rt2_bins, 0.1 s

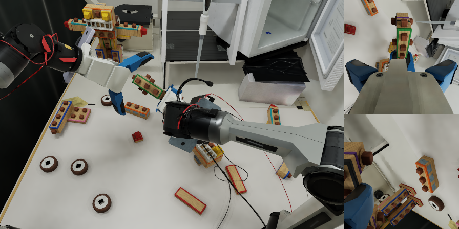R 386 -41 186, 79 0 -61, -52 52 -68, 29. L 364 40 256, 38 -64 -67, 52 -45 73, 47. Camera -136 -16 705, 66 -5 -75, -3 -100 5

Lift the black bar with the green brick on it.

0 127 130 129 128 127 129 255 128 128 127 129 128 129 170
